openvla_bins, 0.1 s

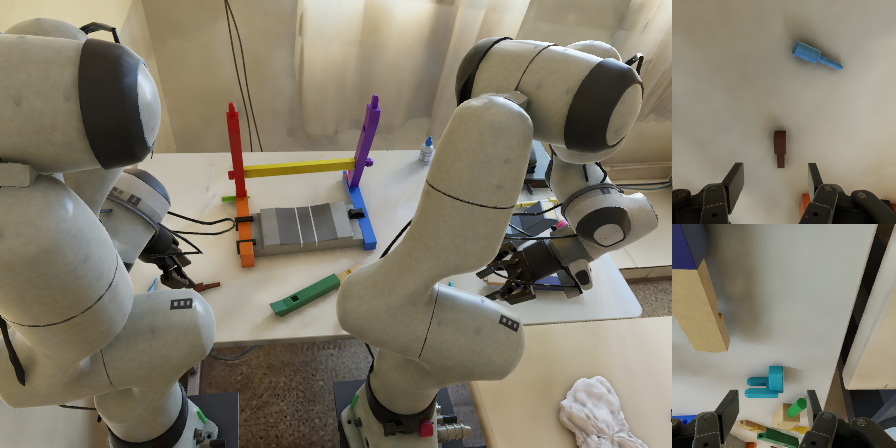R 333 141 1072, -72 49 49, 5 75 -66, 60. L -318 107 1025, 29 54 79, -36 -71 61, 58. Camera 922, 7 -67 -74

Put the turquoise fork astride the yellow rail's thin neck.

128 128 128 128 128 128 172 128 128 128 128 128 128 168
